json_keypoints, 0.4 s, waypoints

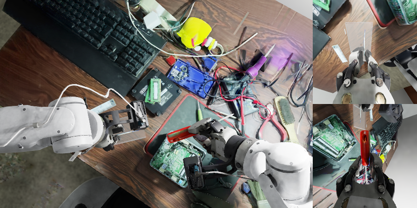R 377 5 124, 2 75 -66, 50 56 66, 24. L 265 181 35, 19 -18 -96, -69 -73 0, 2. Camera 221 20 894, 20 13 -97, 54 -84 0
{"right": {"points": [374.0, -85.1, 203.2, 365.9, -7.4, 109.5, 387.7, 17.3, 138.4]}, "left": {"points": [242.3, 202.4, 151.2, 257.6, 172.8, 35.3, 273.1, 189.2, 35.4]}}

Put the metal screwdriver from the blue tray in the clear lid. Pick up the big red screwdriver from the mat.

{"right": {"points": [377.1, -78.3, 208.1, 370.1, 6.7, 123.1, 378.1, 18.8, 136.9]}, "left": {"points": [241.5, 206.2, 139.2, 258.0, 178.2, 23.3, 271.8, 192.7, 23.5]}}
